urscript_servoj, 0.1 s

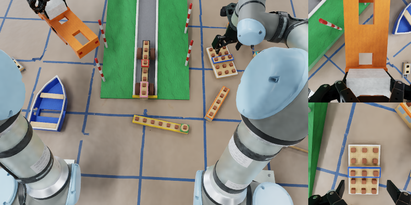R joints 82 -70 102 -123 -91 -24, 592 -329 91, 0 0 -100, 26 -97 0, 87. L joints -81 -106 -85 -76 92 141, 626 342 236, 3 3 -100, -73 69 0, 77. Camera -4 -44 900, 39 1 -92, 5 -100 1
servoj([1.4227, -1.2172, 1.7889, -2.1458, -1.5807, -0.4190]) # right
rq_move(2) # right
servoj([-1.4223, -1.8525, -1.4922, -1.3210, 1.6066, 2.4696]) # left
rq_move(30) # left

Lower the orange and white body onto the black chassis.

rq_move(1) # right
servoj([-1.4435, -1.8335, -1.4722, -1.3533, 1.6127, 2.4923]) # left
rq_move(146) # left
